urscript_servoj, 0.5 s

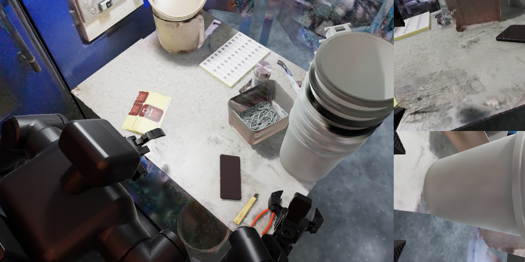R joints 5 -15 -21 -140 11 75 49, 478 -343 137, 78 22 -59, 27 -96 0, 108. L joints 38 31 -27 -151 -109 26 -59, 311 161 92, 81 0 -59, -56 28 -78, 103. Camera 6 -367 1161, 35 37 -86, 72 -70 0
servoj([0.0808, -0.2541, -0.3659, -2.4379, 0.1930, 1.3074, 0.8521]) # right
rq_move(0) # right
servoj([0.6557, 0.5343, -0.4765, -2.6407, -1.9111, 0.4575, -1.0242]) # left
rq_move(12) # left

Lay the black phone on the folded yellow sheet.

servoj([0.1256, 0.4343, -0.4714, -2.5405, -1.5713, 0.1998, -1.6009]) # left
rq_move(14) # left
